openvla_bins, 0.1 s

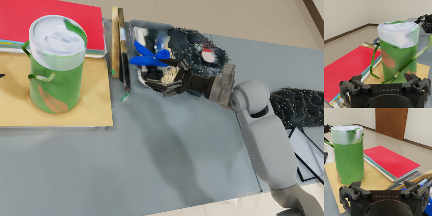R -30 -113 809, -92 -30 25, 39 -72 57, 102. L -398 -118 632, 42 -24 87, 63 77 -9, 102. Camera 811, 40 -43 -81

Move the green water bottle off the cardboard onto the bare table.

119 126 124 131 127 120 255 131 127 129 123 130 137 255
